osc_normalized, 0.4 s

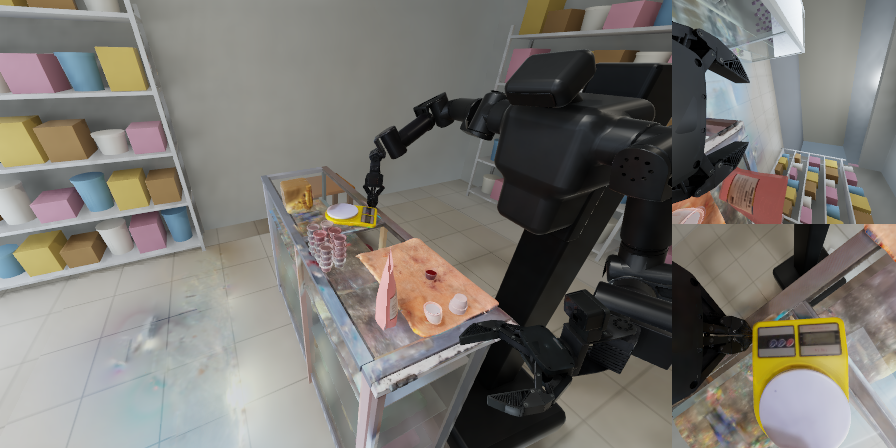R 255 -533 16, 0 -1 -100, 87 -50 0, 0. L 478 330 144, 92 -27 -27, -28 -96 1, 103. Camera 783 530 618, -26 -82 -51, -95 31 0

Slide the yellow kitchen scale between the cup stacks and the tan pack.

[0.023, 0.135, 0.000, -0.003, -0.002, -0.163, 1.00, 0.000, 0.000, 0.000, 0.000, 0.000, 0.000, -1.00]
